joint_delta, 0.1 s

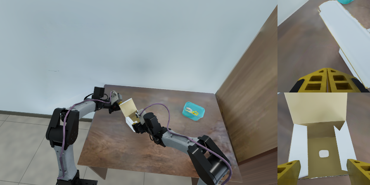R joints 42 106 57 12 1 0, 367 11 75, 60 52 -61, 65 -76 0, 64. L joints -5 118 77 -11 53 43, 463 135 96, 30 -83 -47, -93 -36 2, 0. Camera -46 0 864, 64 3 -77, 8 -100 3

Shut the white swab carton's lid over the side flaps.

R500500500499500500499 L501493502492501505500
